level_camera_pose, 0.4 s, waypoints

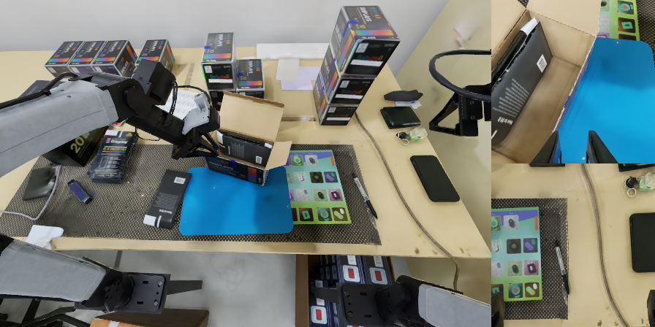R 360 260 223, 2 89 45, 100 0 -3, 98. L -93 403 280, 70 71 -1, 8 -10 -99, 19. Camera 563, -3 86 51, 100 3 0
R590565306502589545600500497098 L477601320570571499508490401019

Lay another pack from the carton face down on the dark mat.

L494608338556583505468527409019
